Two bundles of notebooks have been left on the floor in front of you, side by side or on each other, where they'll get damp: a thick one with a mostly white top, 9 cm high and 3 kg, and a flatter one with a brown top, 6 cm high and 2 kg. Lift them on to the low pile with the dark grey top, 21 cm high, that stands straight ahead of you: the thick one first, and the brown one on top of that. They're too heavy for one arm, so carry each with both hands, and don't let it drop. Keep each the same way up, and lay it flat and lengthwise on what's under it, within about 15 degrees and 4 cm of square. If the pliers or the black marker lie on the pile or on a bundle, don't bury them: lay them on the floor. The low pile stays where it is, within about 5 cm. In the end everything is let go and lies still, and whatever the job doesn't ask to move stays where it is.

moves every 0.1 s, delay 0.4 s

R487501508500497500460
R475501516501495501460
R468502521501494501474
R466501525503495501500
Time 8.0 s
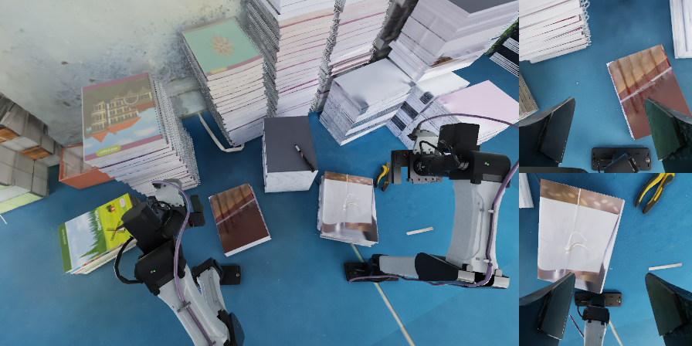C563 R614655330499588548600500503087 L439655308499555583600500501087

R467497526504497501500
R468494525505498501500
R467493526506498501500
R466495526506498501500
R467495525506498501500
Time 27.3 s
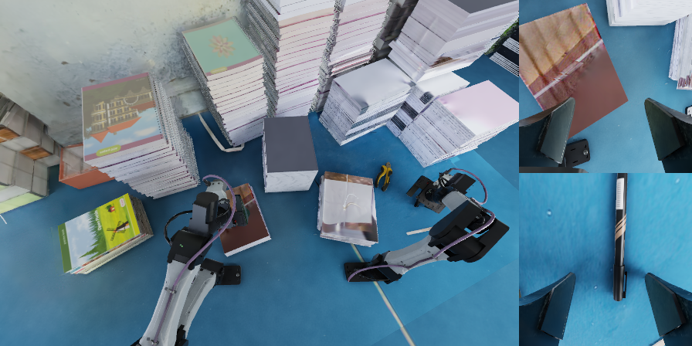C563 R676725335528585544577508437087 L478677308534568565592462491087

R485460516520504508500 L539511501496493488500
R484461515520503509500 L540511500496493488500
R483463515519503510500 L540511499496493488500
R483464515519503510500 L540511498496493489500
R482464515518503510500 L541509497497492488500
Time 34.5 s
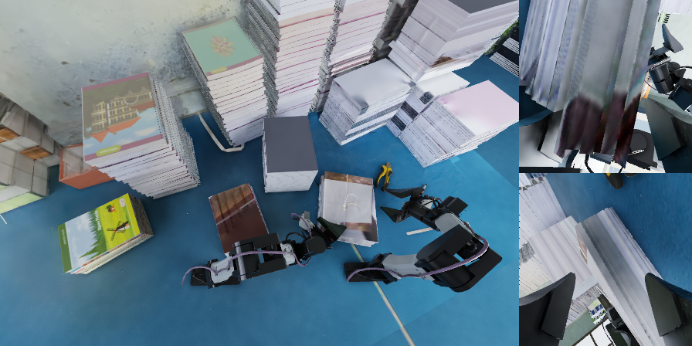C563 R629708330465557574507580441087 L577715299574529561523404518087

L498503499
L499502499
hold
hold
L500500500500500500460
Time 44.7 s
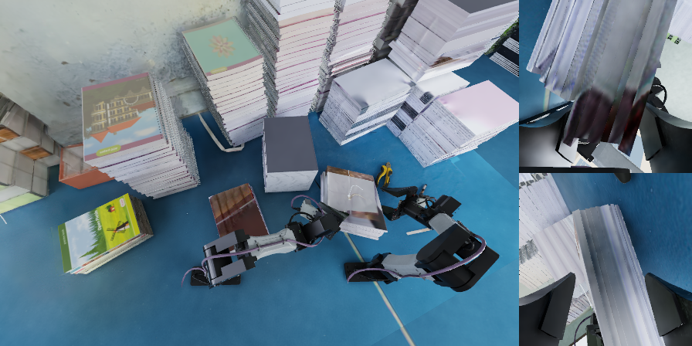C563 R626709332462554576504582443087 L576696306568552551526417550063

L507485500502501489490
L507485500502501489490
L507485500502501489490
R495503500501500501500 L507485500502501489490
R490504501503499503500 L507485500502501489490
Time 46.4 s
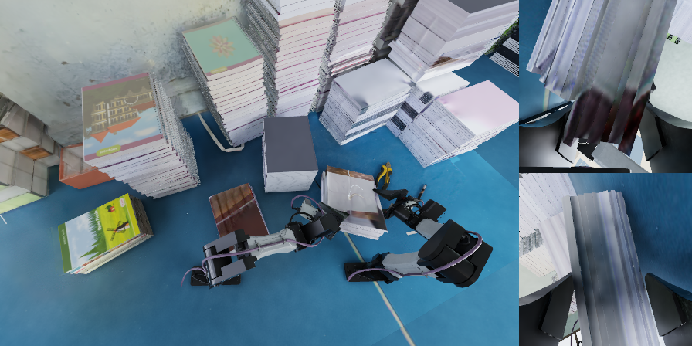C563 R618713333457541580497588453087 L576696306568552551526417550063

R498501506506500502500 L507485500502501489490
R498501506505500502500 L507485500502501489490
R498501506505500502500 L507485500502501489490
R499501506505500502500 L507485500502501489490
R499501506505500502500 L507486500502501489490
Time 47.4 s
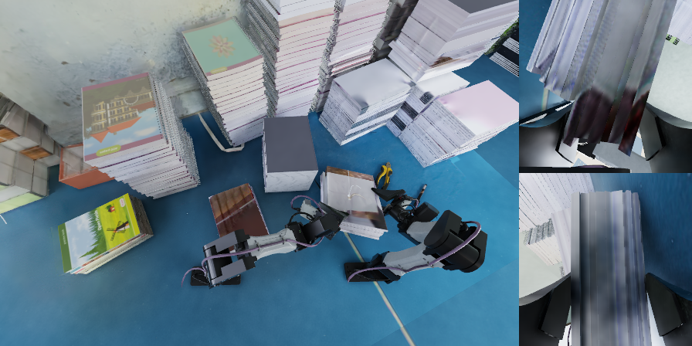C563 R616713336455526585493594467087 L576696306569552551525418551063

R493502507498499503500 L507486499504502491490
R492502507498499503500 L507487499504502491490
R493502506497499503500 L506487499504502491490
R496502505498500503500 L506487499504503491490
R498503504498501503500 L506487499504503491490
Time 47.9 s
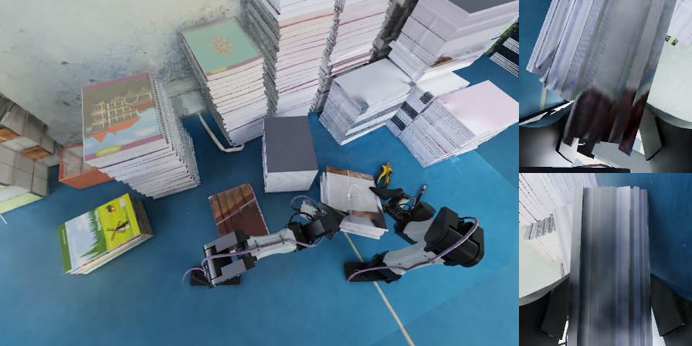C563 R614713337453523585493595470087 L576696306569552551524418552063

R499503504498501503500 L506487499504503491490
R499503504498500503500 L507487499504503491490
R499503504497500503500 L506487499504503491490
R499503503497500503500 L506487499504503491490
R499503503497500503500 L506488499504503492490
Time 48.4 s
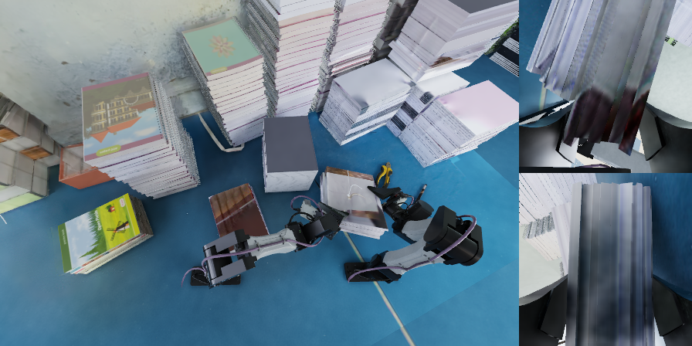C563 R612713338452523585493595470088 L576696306569552551523418552063

R499503503497500503500 L506488499504503492490
R499503503497500503500 L507488498504503492490
R499503503497500503500 L507488499504503491490
R499503503497500503500 L506488499504503492490
R499503503497500503500 L506488499504503492490
R499503503497500503500 L507487499504503492490
R499503503497500503500 L507487499504503492490
R500503503497500503500 L508486498504503493490
R500502503497500503500 L508486498504503493490
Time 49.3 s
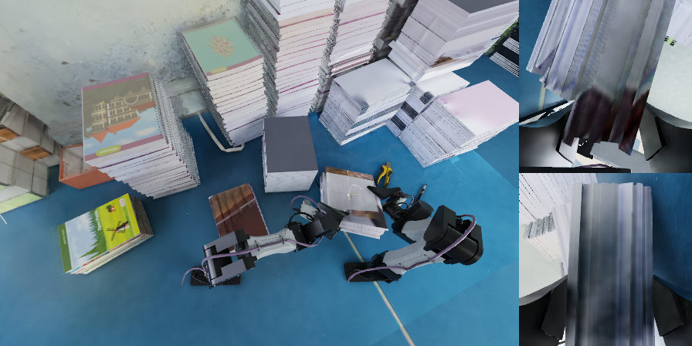C563 R612713338452523585493595471087 L576696306569551551522418552063

R500502503497500503500 L508485498504503493490
R500502503497500503500 L508485498504503493490
R500502502497500503500 L508485498504503493490
R500502502497500503500 L508485498504503493490
R500502502497500503500 L508485498504503493490
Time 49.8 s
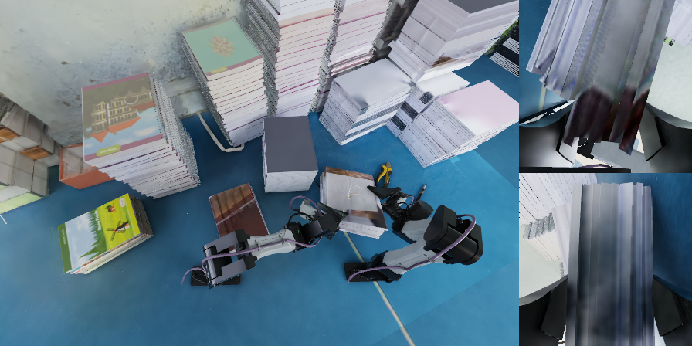C563 R612713338452523585493595471087 L576696306569551552522417552063

R500502502497500503500 L508484498504503493490
R500502502497500503500 L509484498504503493490
R500502502497500503500 L509484498504503493490
R500499501498500503460 L508484499503502493490
R501497500498500503460 L508484499503502493490
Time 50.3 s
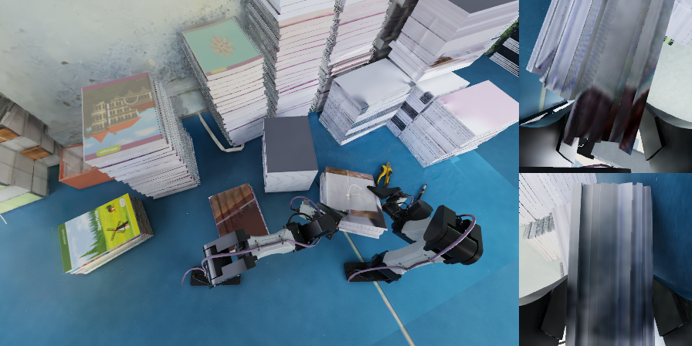C563 R612713338452523585493595471087 L576696306569550552521417552063

R501495500499500503460 L509484498503502493490
R501495500499500503460 L509484498503502493490
R500495500499500503460 L509484498503502493490
R501495499 L508484499503502493490
R501495500 L508484499503502493490
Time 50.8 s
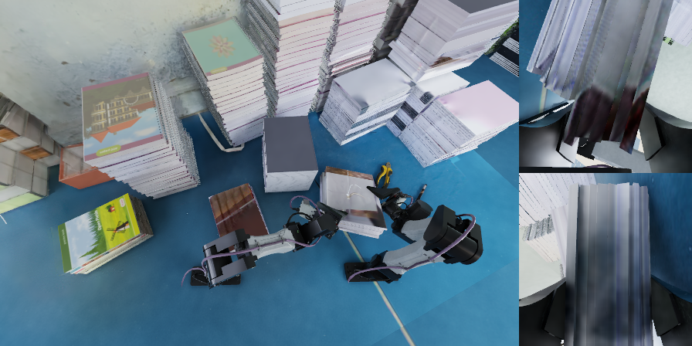C563 R612713338453524585493595469083 L575696307569550552522417551063

R500495500 L508484500503501493490
R500495500 L508484500503501493490
R501495500 L507484501503501493490
R500495500 L507484502503501493490
R501495500 L507484502503501493490
R501495500 L507484501503501493490
R501495500 L507485501503501493490
R500495500 L507485501502501493490
R500496499 L507485501502501493490
R500496499 L507486501502501493490
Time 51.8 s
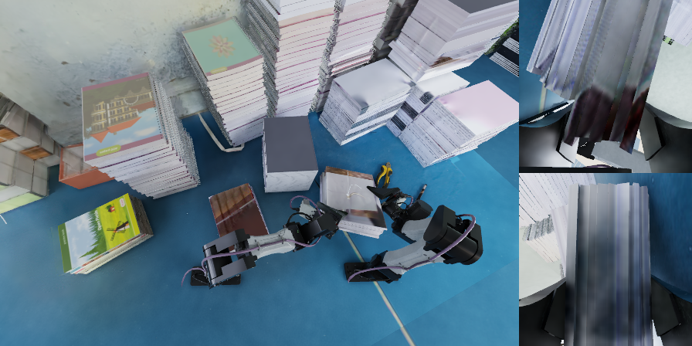C563 R612713338453524585493595469083 L575696307569550552522417551062

R500496499 L507486501502501493490
R499497499 L507486501502501493490
R499497499 L507486501502501493490
R498497499 L507486501502501493490
R498497499 L507486500502501493490
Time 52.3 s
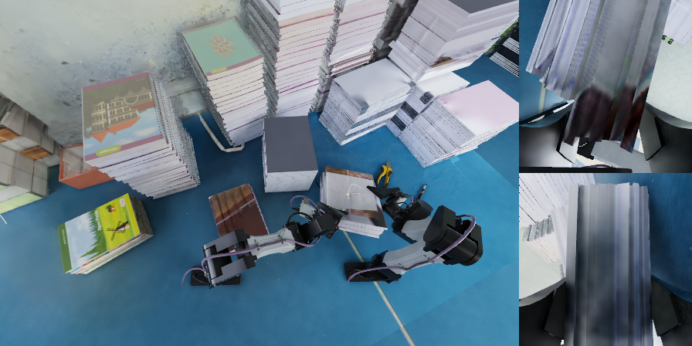C563 R612713338453525585493595469083 L575696307570549552522416550062

R498497499 L507486500502501493490
R498497499 L507487500501500493490
R498497499 L507487501501500493490
R498497499 L507487501501500493490
R498497499 L507487501501500493490
R499491499501499500490 L505486499503501495490
R499486498503499499490 L504485497506501498490
R499486498503499499490 L504485497505501498490
R498482498505497498490 L503487494506501499490
R497479499507496497490 L503488491505502500490
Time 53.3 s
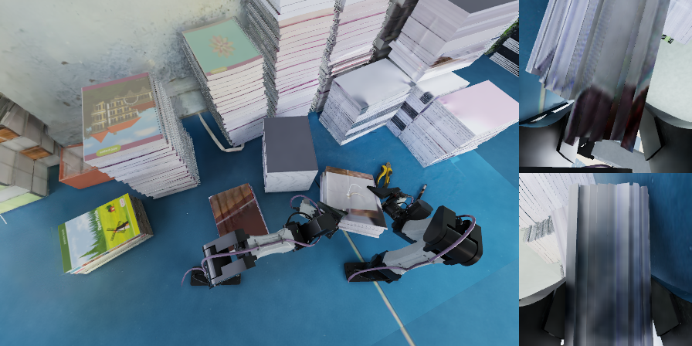C563 R612713338453525585493595468083 L575695307570549552522416550062

R497477499509496497490 L503488489505502501490
R496478500510495497490 L504490488504503501490
R496475500511494496490 L504491486504504502490
R496472500512494495490 L503491485505504503490
R497469500513494494490 L503490483506504504490
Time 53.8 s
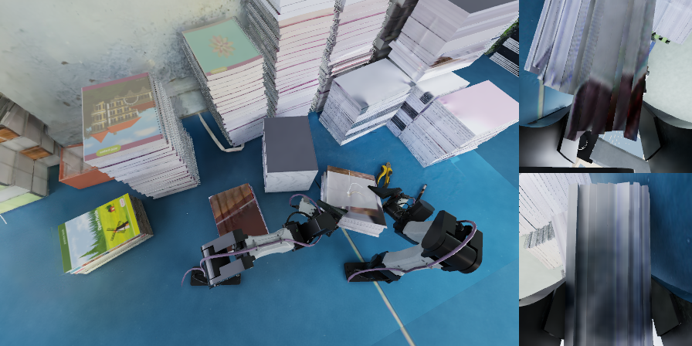C563 R613712338456528585491593465083 L575693309569547556522413545061

R496468501515493494490 L503492482505505504490
R496469502515492494490 L503493481504505504490
R496471502515492494490 L504495481503505504490
R496472503515492494490 L504496481503505504490
R496472503515492493490 L505496480503506504490
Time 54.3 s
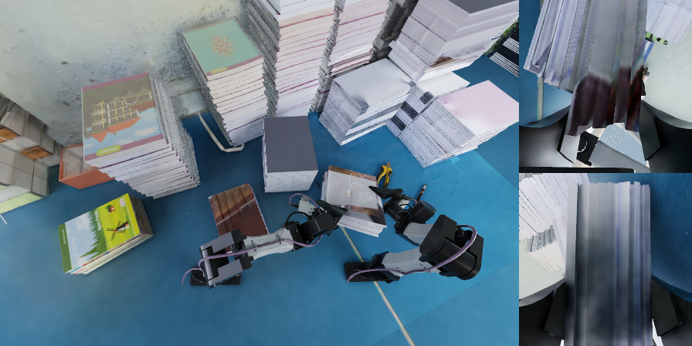C563 R613711337459530586490592463083 L574692310567545558523412542061

R497471503516492493490 L505496480502506504490
R497471504516492493490 L505497481502506503490
R498472504516492493490 L505498482501507503490
R499475505515493493490 L505501484500507502490
R500478505514494492490 L505503487500507502490
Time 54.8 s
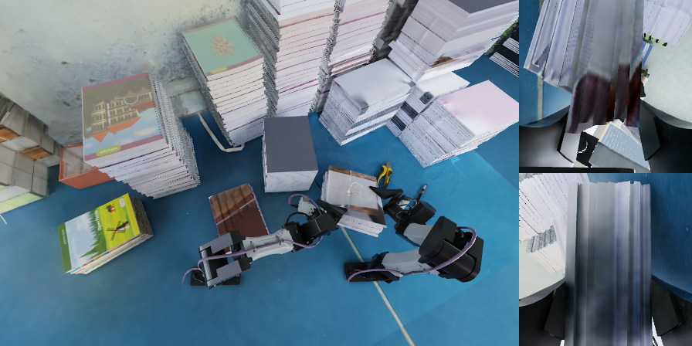C563 R613711336459530586489592463083 L573691310566545560523411540061

R500481505513494492490 L505505489499506502490
R501483505512495492490 L504506491498505502490
R500484504511495492490 L503507492498504502490
R500486504511495492490 L503508492498504502490
R500488503510496492490 L502509493498503502490
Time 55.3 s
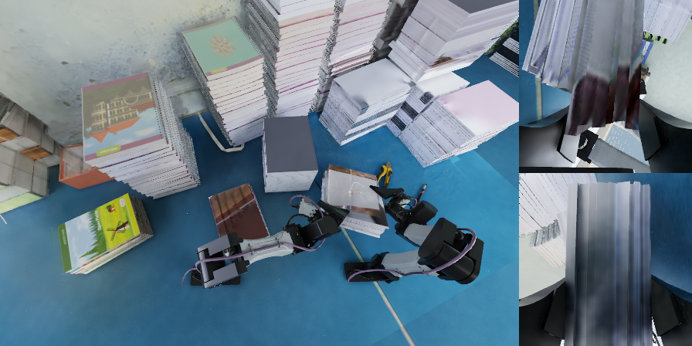C563 R612708336456527586489593466083 L574689308566544561524411538062

R500490503509496493490 L500509495498502502490
R500492502507497494490 L499510498498501502490
R500493502506497494490 L498510499
R500494502506497494490 L498510500498500502490
R500495501505498494490 L498510500498500502490
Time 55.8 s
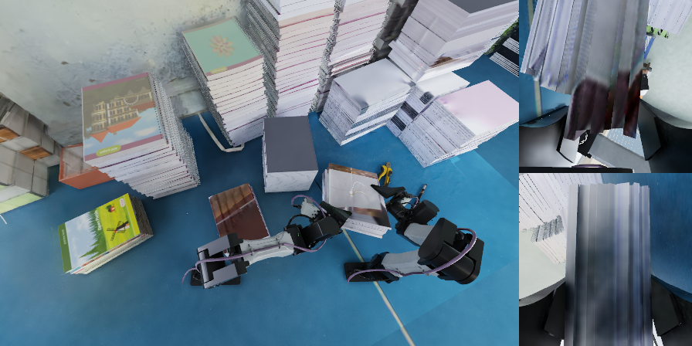C563 R612706337455524586491595469083 L575688306569543559525410536062

R499497501505498495490 L497511500498500503490
R499498500504498495490 L497511501499500503490
R499498500504499495490 L497511501499500503490
R499498500504499495490 L497511501499500503490
R499498500504499495490 L497511501499500503490
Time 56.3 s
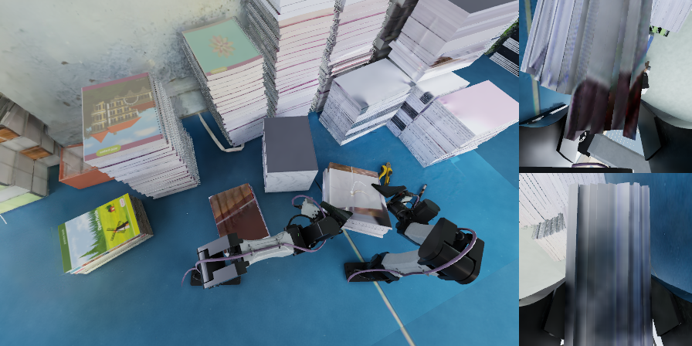C563 R612705337454522586491595471083 L576687305570543558525410537062

R499498500504499496490 L497510501499500503490
R500498500503499496490 L497510501499500503490
R500498500503499496490 L497510501499500503490
R500498500503499496490 L497510501500500503490
R500498500503499496490 L497509501500500503490
R500498501503499496490 L497509501500499503490
R500498501503499496490 L497508502501499503490
R500497501504499497490 L497508502501499503490
R500497501504499497490 L497508502501500503490
R500497501504499497490 L497507502501500503490
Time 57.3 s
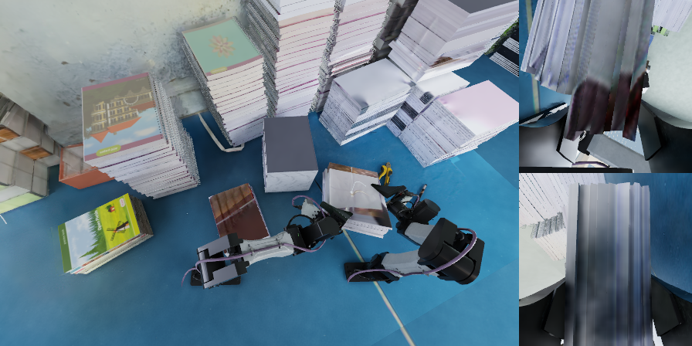C563 R612705337454522586492595471083 L576687305570543557524411538062

R500497501504499497490 L498507502501500503490
R500497501504499497490 L498507502501500503490
R500497501504499497490 L498507502501500503490
R500496501504499497490 L498507502501500503490
R500496501504499497490 L498506501501500503490
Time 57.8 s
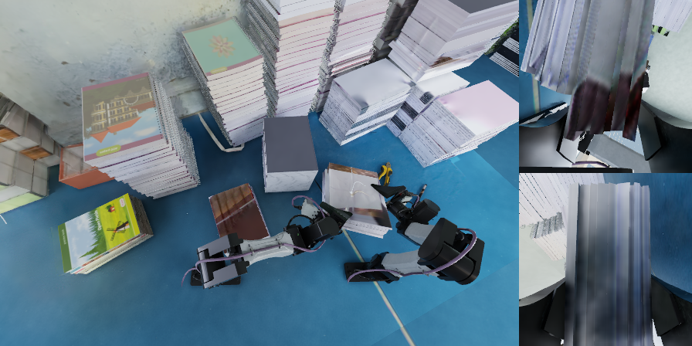C563 R612705337454523586493595471083 L576688305570543557524411538062

R500497501504499497490 L498506502501500503490
R500492501504499497490 L498502501501500503490
R500488500504499497490 L498499501501500503490
R500481500504499497490 L498492500502500503490
R500474500505499497490 L498486499502500503490
R500465499505499499490 L497477499503499503490
R499457499505498500490 L496469498503499503490
R497451498506497501490 L495463497503499504490
R496446497506496502490 L494458496504498504490
R495443497506495502490 L494456495504498504490
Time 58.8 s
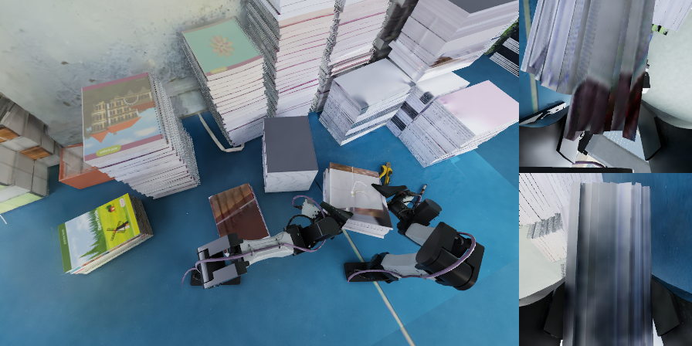C563 R613703337456524587496596472084 L576686305571542557523410538062

R495441498506494502490 L494454495505498504490
R494439498507494502490 L494453495505497504490
R494438498507494502490 L493452495505497504490
R493437498507493502490 L492451494505497503490
R492435498507493502490 L491450494505497503490
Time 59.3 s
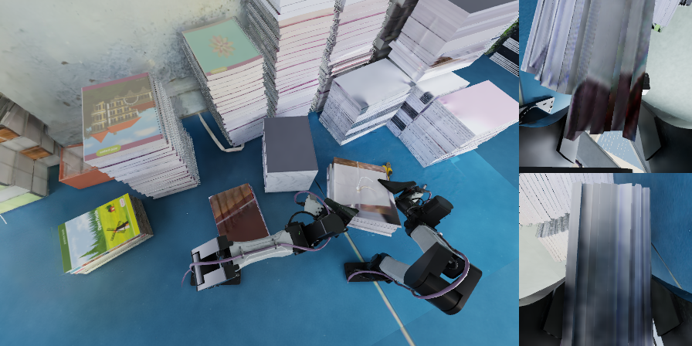C563 R613690337459523588497596474084 L577675304571541557522410537062

R491433498506493501490 L490448495505497503490
R489432498506493501490 L488447495505497503490
R483434501506492501490 L483448497504497502490
R478437503505492501490 L478451498504496502490
R471443506505492501490 L471456501503495503490
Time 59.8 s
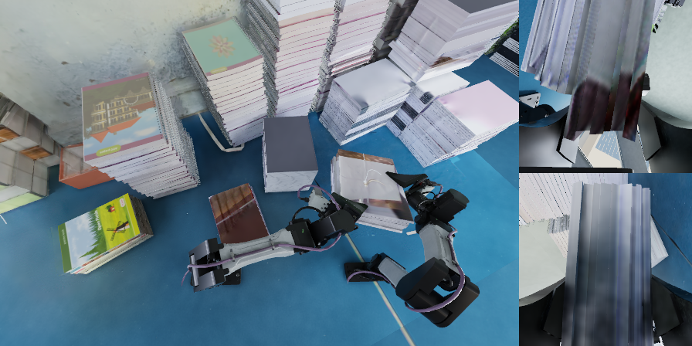C563 R614676338458521588497597476084 L577660304570540559523409535062

R466445508505493501490 L467458503503495502490
R464448511505495501490 L464461506503495502490
R464450514505496500490 L463463508502496501490
R464453516506497500490 L463467510503496500490
R464455518507498499490 L462470511503496500490
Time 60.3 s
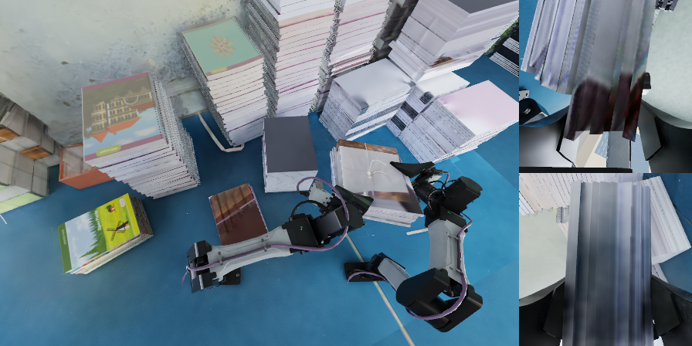C563 R608661340451520585498597476084 L574646305567540562522409535062

R463459520508498499490 L462474512503496500490
R463461522508498499490 L462477514504497499490
R464462525510497499490 L462480515504497499490
R464462528511497499490 L463482517505497499490
R464462529513498499490 L464483518506497499490
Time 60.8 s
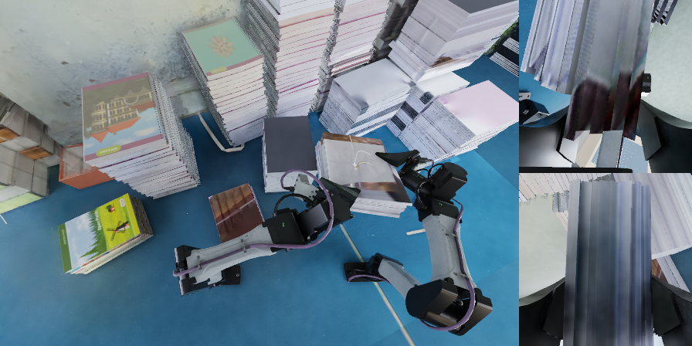C563 R593654344445522580499596473084 L561638308562542566522410537062

R465459531515499499490 L464482518507497498490
R465455533517499499490 L464480518508498498490
R465450535519499500490 L465478518509498498490
R465446537521499500490 L465476519510499498490
R466444538523500501490 L466475519510499498490
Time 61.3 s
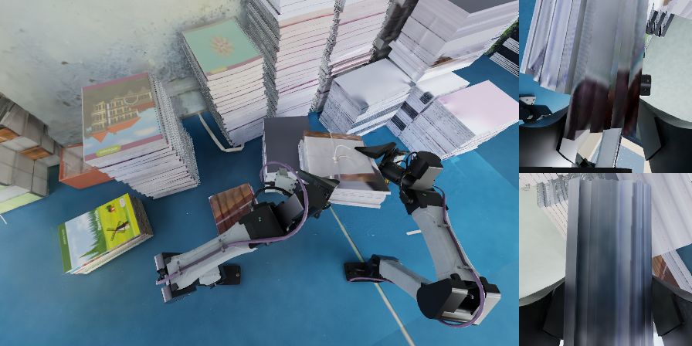C563 R578655350440528575501594466085 L547636314558545568520411541062

R467443541524500502490 L468475522511499499490
R469443544525500502490 L469475524511499499490
R472443547525501502490 L472475527512500499490
R474443549526501502490 L474475529512500499490
R483441540526502503490 L482474520513501499490
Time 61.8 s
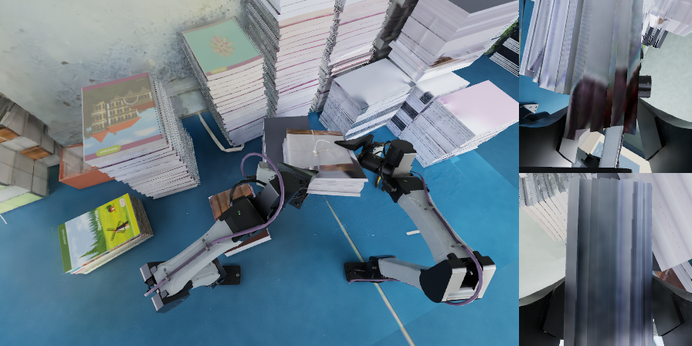C563 R564657358437533570505592461085 L534637322555546570518412544063

R487441542527504503490 L486475522513501499490
R490443547527505503490 L488476527513501498490
R494442543527505503490 L491475523513501498490
R494445548526506503490 L492476528513501498490
R495447551525506503490 L492477531512500498490
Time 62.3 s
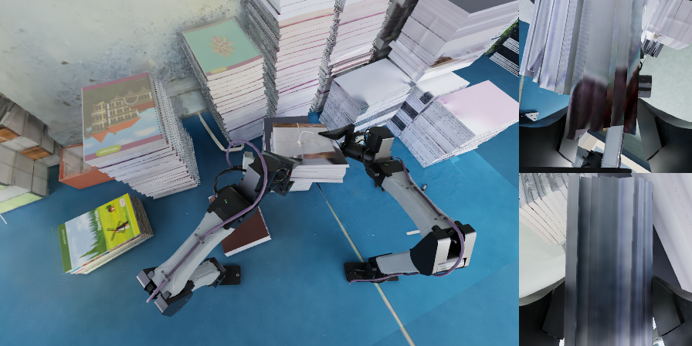C563 R552659368433535565507591459085 L525637332552548571517413546063

R496447546525506503490 L494477526511501498490
R497449546524507503490 L495477527511500498490
R499451543523508503490 L496477524510500499490
R498452545523508504490 L496478526510500499490
R500452539522508504490 L497477521510500498490
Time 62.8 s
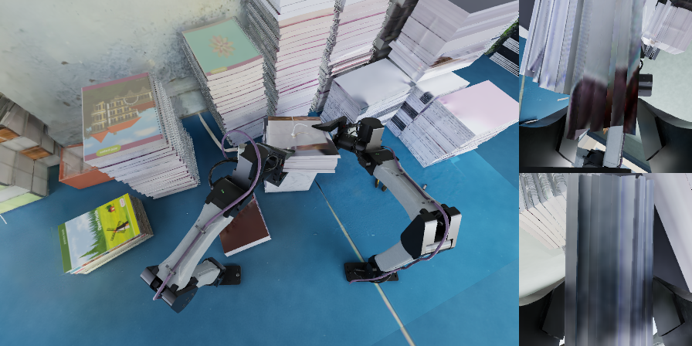C563 R548659378431533564508592461085 L520638341552547572516412545063

R501454536522508503490 L498478518509500498490
R502454535521509503490 L498478517509499498490
R502455535521509503490 L498478518509499498490
R502456534520509503490 L499478517509499498490
R503456533520509503490 L499478516509499498490
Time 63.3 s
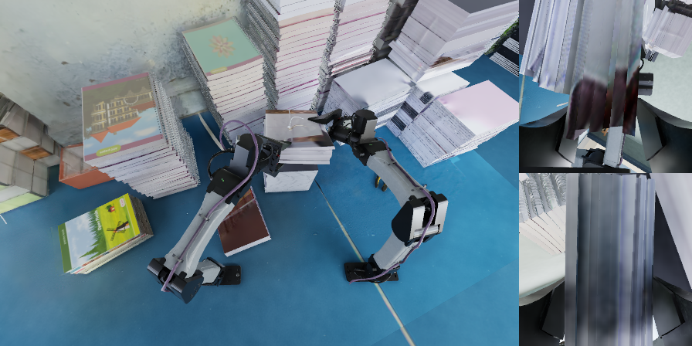C563 R546659386429532563508592463086 L518639349552546572517412544063

R503457533520509503490 L499478516509498498490
R504457532519510503490 L499478516508498498490
R504458531519510503490 L500478515508498498490
R505458528519510503490 L500478513508498498490
R505457526519510503490 L500478510508498498490
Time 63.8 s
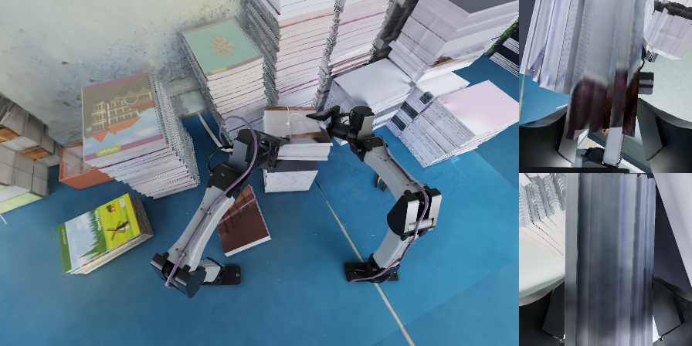C563 R544659391428531563508593464086 L518640353552546572517412544064

R505458524518510503490 L499477509508498498490
R505458524518510503490 L499477509508498498490
R504458524518510503490 L499478508508498498490
R504458523519510502490 L499478507508498498490
R505458522518510502490 L499479506508498498490
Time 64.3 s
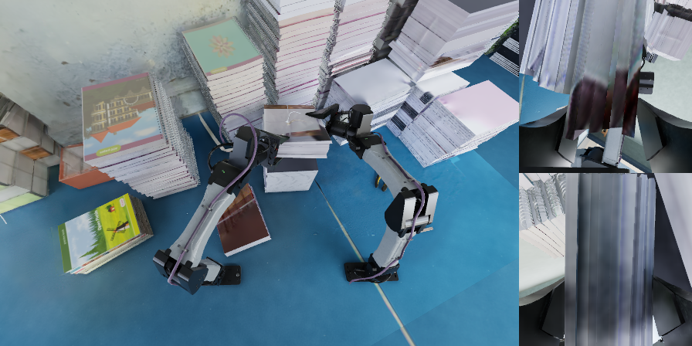C563 R544659393428530563508593465086 L518640355552546572517412544064

R505459519518510502490 L499479504508499497490
R505459517518510503490 L499480502508499497490
R506460515518509503490 L500481500507500498490
R506462514517508504490 L500483499506500498490
R507463512517506504490 L501483498506501498490
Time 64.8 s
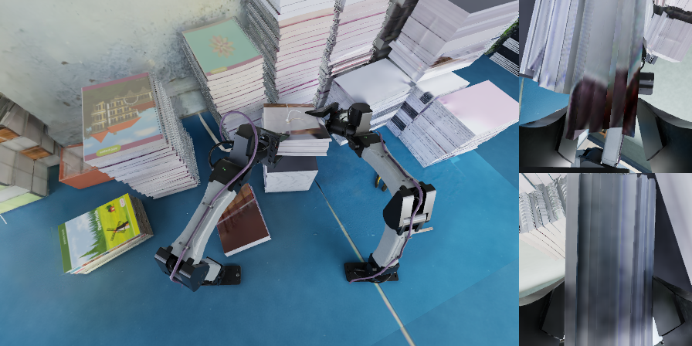C563 R544659395429530563508593465086 L518640357551546572517412544064

R507464511516506504490 L501484497505501498490
R507464511516505504490 L501485497505501498490
R507465510516504504490 L502485497505501498490
R507465510516504504490 L502486496504502498490
R507466509516504504490 L502487496504502498490
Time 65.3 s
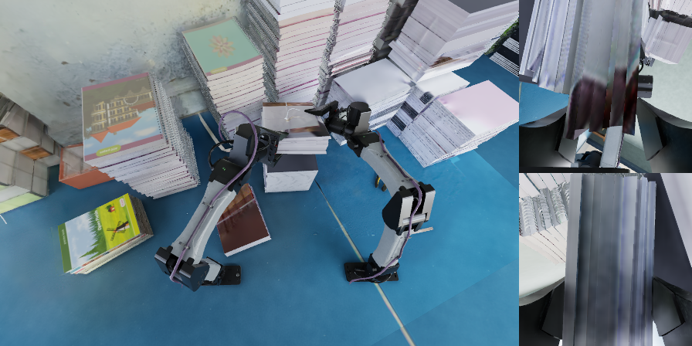C563 R543658396431530566509594466086 L517639358550545574517411543064

R506467508516503504490 L502488496503502497490
R505467508515502504490 L502488495503502497490
R505467508516502504490 L502488496503502497490
R505467507516502504490 L502489496502501497490
R503467507516502504490 L502489496502501497490
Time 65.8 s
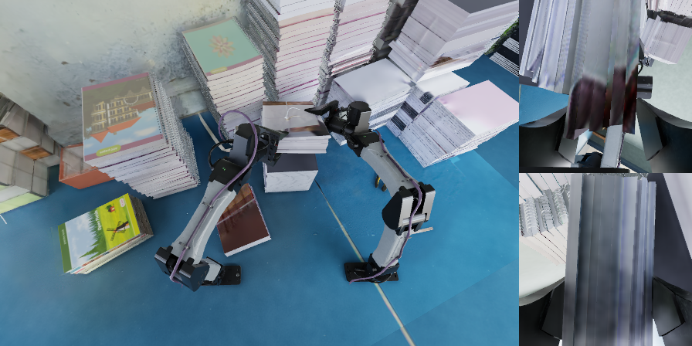C563 R543658396432530567508594467086 L517639358550544575517410541064

R502468506516502504490 L502489496502501497490
R501468506516501504490 L501490496502501497490
R501468506516501504490 L501490496502501497490
R501469506515501504490 L501491496502501498490
R501470506515501504490 L501491496
R500471506515501504490 L501493497
R500472507515501504490 L501494498
R500474507515501504490 L500496499
R500476508514501503490 L500498500
R500476508514500503490
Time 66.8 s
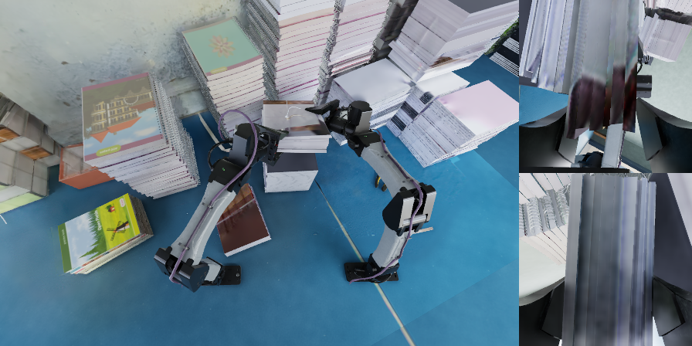C563 R544656396432529568508594468086 L517637358550542575518410539064

R500476508514500503490
R500476508514500503490
R500476508514500503490
R500476508515500503490
R500476508515500503490
R500475508515500503490
R499475508515500503490
R500500500500500500490 L500500500500500500490
hold
R500498501
R500492503504500501490
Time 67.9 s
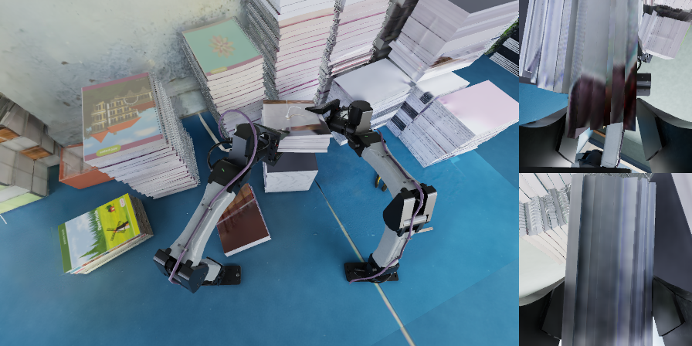C563 R544656396432529568508594468086 L518636357552541575517409538063

R500489504506500501490 L500497502503500501490
R500488505507500501490 L500497502503501501490
R500488505507500501490 L500497502503501501490
R500483507508500502490 L500499502503500501490
R499478510509500503490 L500502503
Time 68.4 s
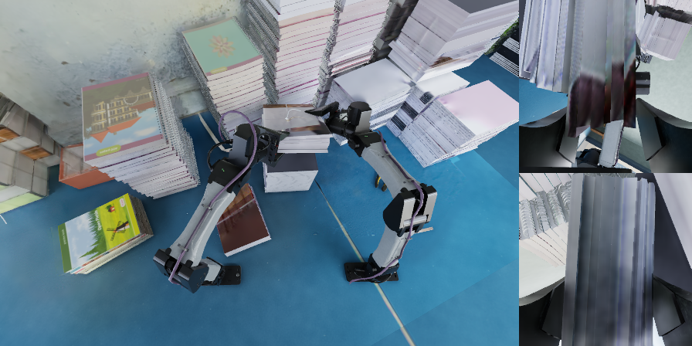C563 R544658395433534566509592462086 L518637356552543574516410541063

R498476513510500503490 L499506504502500500490
R498474516511501504490 L499511506501500499490
R496477518512500505490 L499518507500499498490
R495482520512500506490 L498526508498499498490
R494486519511499506490 L498528508496499499490
R492488520511499506490 L497530509495498499490
R491488521512498507490 L497532510494498499490
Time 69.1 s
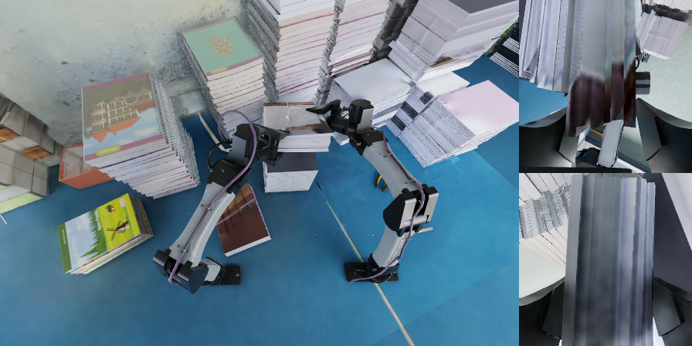C563 R544656395434533567510593463085 L518635357553540575514409539063

R490488521512498507490 L496533510493497499490
R490489520511498507490 L496535510492497499490
R490487519511498508490 L496535510492497499490
R490485518512498508490 L496534509492497499490
R490484517512498508490 L495532508492497499490
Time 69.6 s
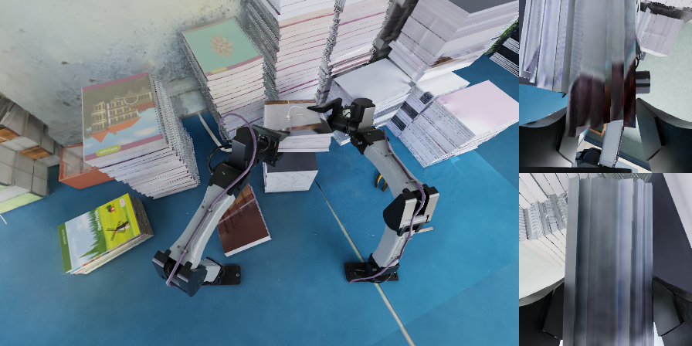C563 R546655396435533568510593464085 L518636357554537576513407536063

R489485517512498508490 L495530508492498499490
R489485517512498508490 L495529507492498500490
R489485517512498508490 L495529507492497500490
R489485517512498508490 L495529507492497500490
R489485517512498508490 L495529507492497500490
